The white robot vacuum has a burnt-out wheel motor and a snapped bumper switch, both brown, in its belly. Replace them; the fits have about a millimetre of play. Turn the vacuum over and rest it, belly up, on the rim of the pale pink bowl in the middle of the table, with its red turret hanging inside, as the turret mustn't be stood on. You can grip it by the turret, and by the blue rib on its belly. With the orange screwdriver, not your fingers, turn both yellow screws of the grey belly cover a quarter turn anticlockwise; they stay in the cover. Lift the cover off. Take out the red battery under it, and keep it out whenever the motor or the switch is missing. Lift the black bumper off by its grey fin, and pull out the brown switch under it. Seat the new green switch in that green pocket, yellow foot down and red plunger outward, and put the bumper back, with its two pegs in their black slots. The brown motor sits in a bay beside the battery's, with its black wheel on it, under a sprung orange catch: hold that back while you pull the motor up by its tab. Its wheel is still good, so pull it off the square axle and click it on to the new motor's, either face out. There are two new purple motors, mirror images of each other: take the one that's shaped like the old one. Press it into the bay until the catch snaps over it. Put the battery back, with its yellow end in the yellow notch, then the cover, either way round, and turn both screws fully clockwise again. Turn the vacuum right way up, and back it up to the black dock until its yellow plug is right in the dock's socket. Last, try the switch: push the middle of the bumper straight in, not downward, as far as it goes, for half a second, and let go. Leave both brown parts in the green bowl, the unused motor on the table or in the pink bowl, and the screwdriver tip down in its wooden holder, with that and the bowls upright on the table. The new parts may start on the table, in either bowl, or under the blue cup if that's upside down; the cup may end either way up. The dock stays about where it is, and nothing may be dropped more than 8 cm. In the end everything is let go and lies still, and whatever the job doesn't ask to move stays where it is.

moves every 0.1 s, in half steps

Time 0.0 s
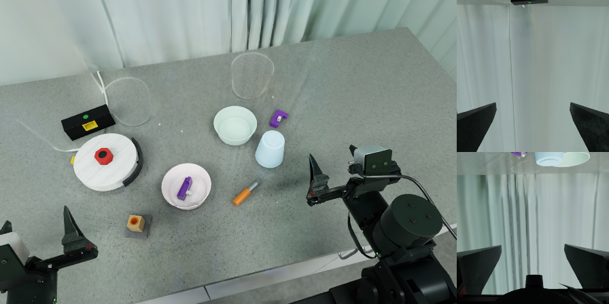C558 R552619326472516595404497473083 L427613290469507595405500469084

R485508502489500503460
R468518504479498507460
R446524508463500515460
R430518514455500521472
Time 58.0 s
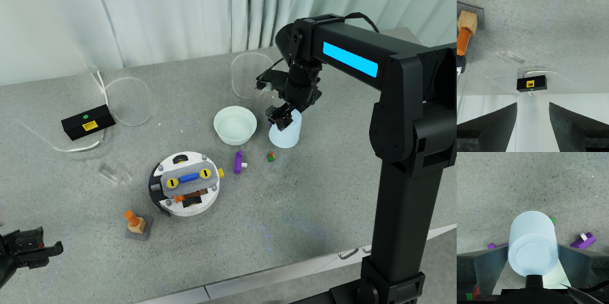C558 R543645363501600501428501431063 L418626288487571569402500481036

R599548541498524501490
R593548540499524502490
R562548529499516502490
R537548523501510502490
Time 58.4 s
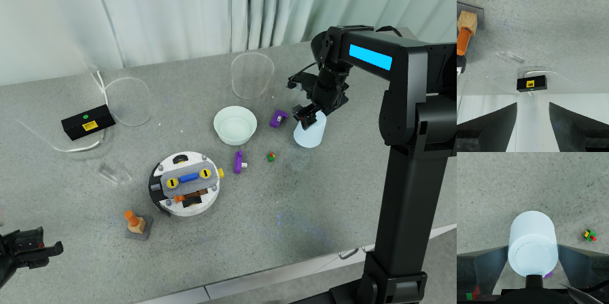C558 R560654370501600500418501442063 L418626288487571569402500481036

R511540511
R501536502
R497530497
R497528495495498503490
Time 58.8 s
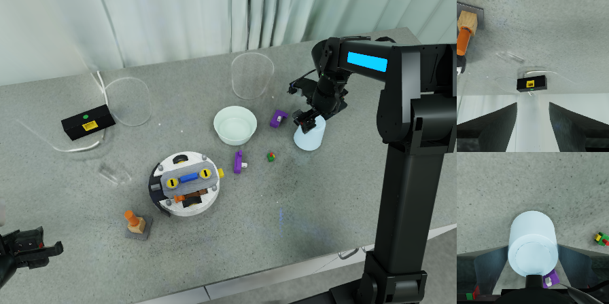C558 R561660371501600501418501443063 L418626288487571569402500481036

R497518495
R497510495
R498502499499500502516
R498502499499500502516
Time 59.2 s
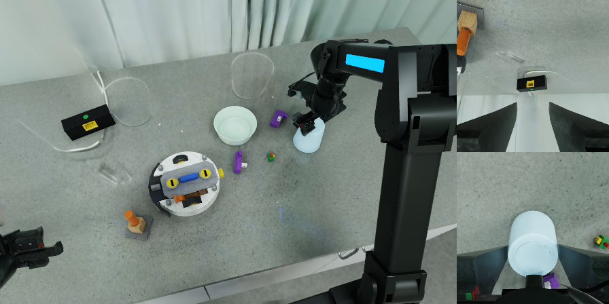C558 R561662370501600500418501443070 L418626288487571569402500481036

R498502499499500502514
R499502498
R499502498
hold
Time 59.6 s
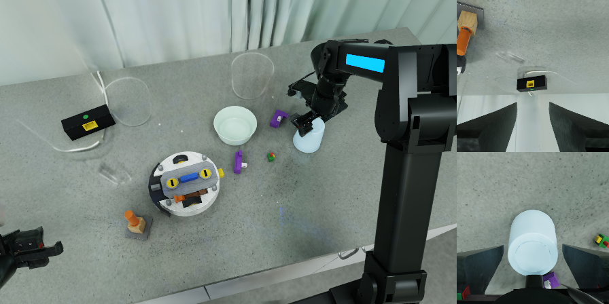C558 R561662370501600500418500443077 L418626288487571569402500481036

hold
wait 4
R499482496
R500462492496500499500
R502444494
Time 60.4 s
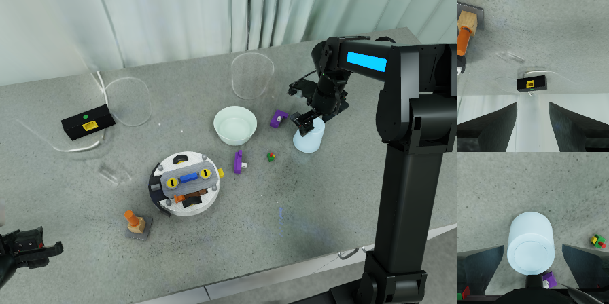C558 R561659369501600498418499443077 L418626288487571569402500481036

R499436502
R494448500504492501500
R488462497504484501500
R470476490502464501500
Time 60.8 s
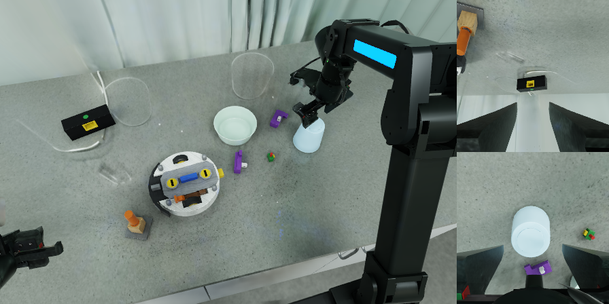C558 R560650370500600499422500437077 L418626288487571569402500481036

R454488479501446498500
R439492471501426498460
R436496468502416499460
R434496468502412499471
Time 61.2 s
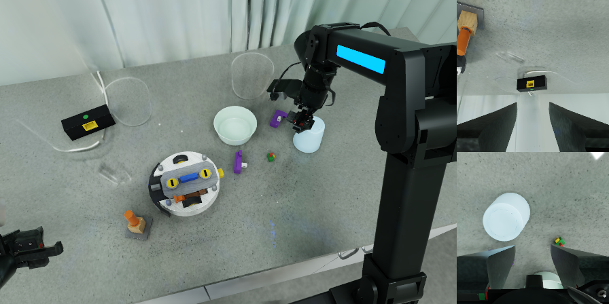C558 R548650364500600498457498410042 L418626288487571569402500481036

R434496470504412499490
R435500472504414499500
R436506474505416497500
R451528481505434497500
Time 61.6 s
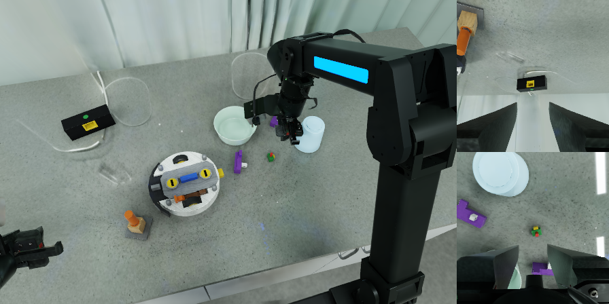C558 R536651358500600500509500400037 L418626288487571569402500481036

R464546488504450499500
R484564498504472499500
R493578502502488499500
R498568499
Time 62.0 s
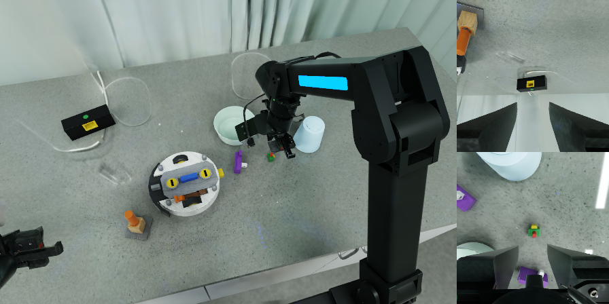C558 R533664357500600500525500403037 L418626288487571569402500481036

R501554496499498498500
R502526501
R502510501
hold
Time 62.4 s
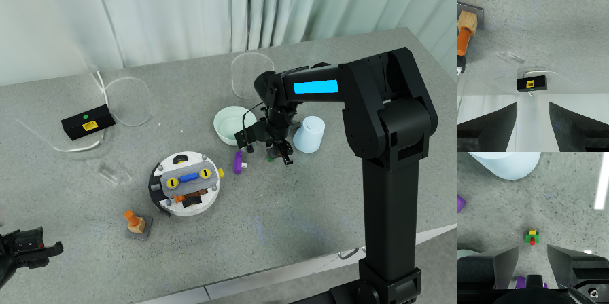C558 R533669356500600500525500403037 L418626288487571569402500481036

hold
R502508501
R499520502
R499528502
R500530500
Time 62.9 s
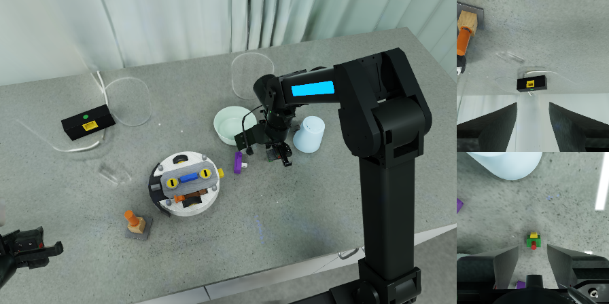C558 R533672357501600500525500403037 L418626288487571569402500481036

R501528498
R501528496
R501518498
R500508500
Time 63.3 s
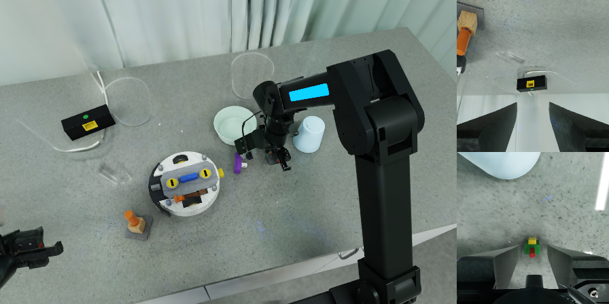C558 R533676356501600500525500403037 L418626288487571569402500481036

R500502500500500500463
R501502498500500500463
R501502498500500500477
R501502498500500500481
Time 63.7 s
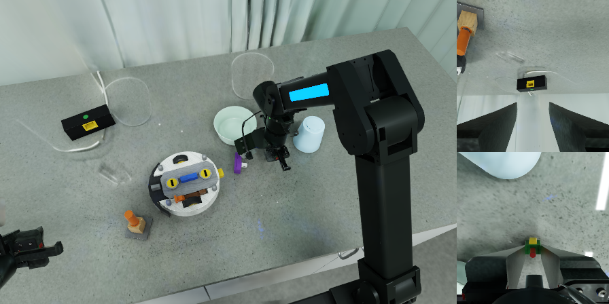C558 R533676356500600500525500403019 L418626288487571569402500481036

R501502498500500500481
R501502498500500500481
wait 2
R501484496
R502466494498500499490
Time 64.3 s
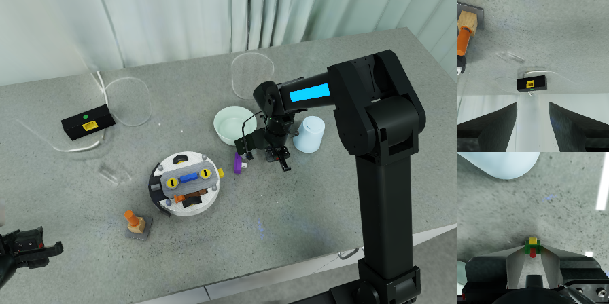C558 R533676356501600500526500403019 L418626288487571569402500481036

R500456492498492499490
R496454491502484501490
R495468474504462501490
R497482458504446501490
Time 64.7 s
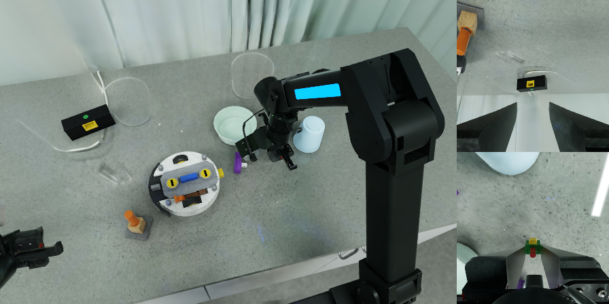C558 R533670351501600500540500408019 L418626288487571569402500481036

R497494449502438499490
R496498455504438499490
R495510472504454501490
R495522486502470501490
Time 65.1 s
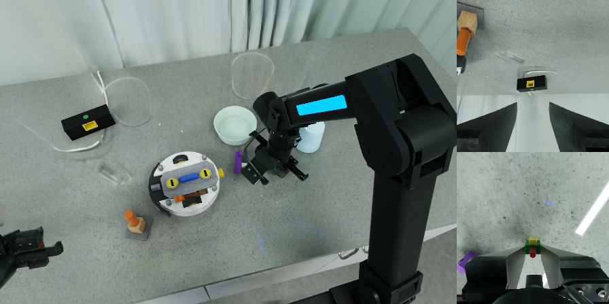C558 R533671343501600500567500426019 L418626288487571569402500481036

R497524497502486501490
R498524499
R499520502
R499518502
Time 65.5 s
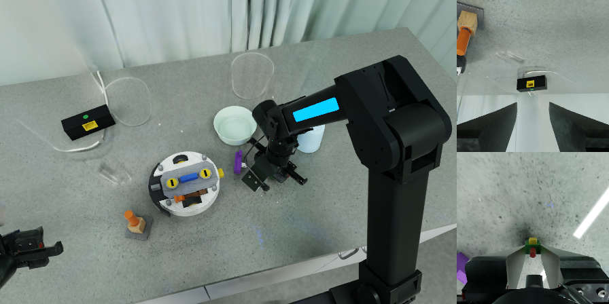C558 R532676342501600500570500429019 L418626288487571569402500481036

R499508502
hold
R499502502500502500517
R499502502500500500517
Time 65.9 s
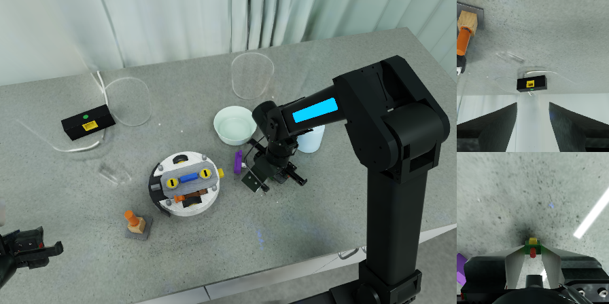C558 R532677342501600501570500429027 L418626288487571569402500481036

R500502500500500500514
R500496500
R500496500
hold
hold
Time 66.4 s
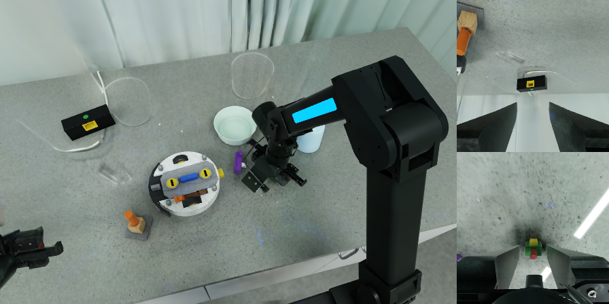C558 R532677342501600501570500429035 L418626288487571569402500481036

hold
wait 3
R500482500498500499500
R503466497
R504452501501500496500
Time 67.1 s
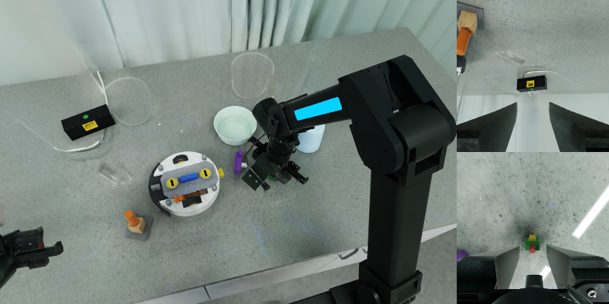C558 R533673342501600500571499429035 L418626288487571569402500481036

R503452505505500495500
R504466509519502482500
R505480512531502471500
R504496507542504460500
